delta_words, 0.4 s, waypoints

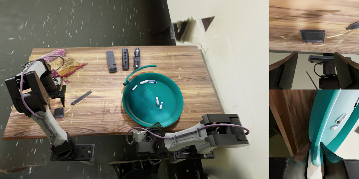R 138 842 254, -10 64 76, -8 -77 64, 16. L -418 822 358, 5 95 -29, 98 1 19, 73. Camera 876, 2 87 49, 100 -2 0

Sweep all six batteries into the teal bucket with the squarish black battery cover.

R left 2 up 1 near 1 tipnear 1 tipleft 1 open 26 L right 9 up 35 near 6 tipaway 10 tipleft 2 open 1
